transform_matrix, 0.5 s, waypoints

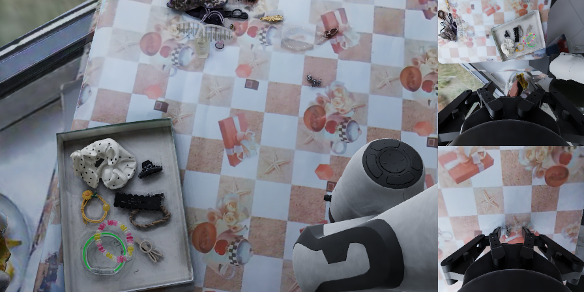R 296 -251 24, -6 -2 -100, -100 5 5, 52. L 335 300 328, 3 1 -100, -100 4 -2, 85. Camera 86 -73 952, 34 5 -94, 14 -99 0
right matrix: -0.050 -0.997 -0.055 0.296 -0.998 0.052 -0.022 -0.251 0.025 0.054 -0.998 0.024; gripper: 0.052
left matrix: -0.036 -0.999 0.025 0.335 -0.999 0.037 0.015 0.300 -0.015 -0.025 -1.000 0.328; gripper: 0.085

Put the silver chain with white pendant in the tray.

right matrix: -0.049 -0.997 -0.055 0.296 -0.999 0.050 -0.021 -0.251 0.024 0.054 -0.998 0.024; gripper: 0.000
